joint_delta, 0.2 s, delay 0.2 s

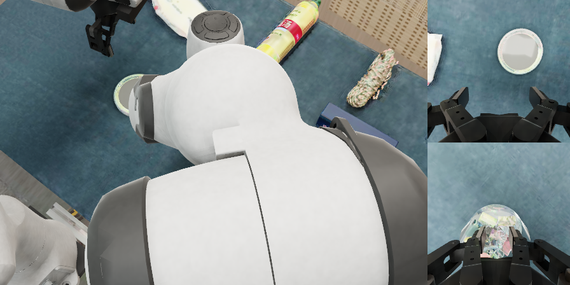R joints 54 22 -10 -129 8 150 40, 394 120 57, 0 0 -100, -73 -69 0, 33. L joints -26 -1 43 -148 2 147 51, 425 381 131, 0 0 -100, -98 -17 0, 85. Camera 55 -116 902, 34 24 -91, 58 -82 0

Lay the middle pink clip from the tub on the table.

R500505501499501503499501 L500500500500500500500499
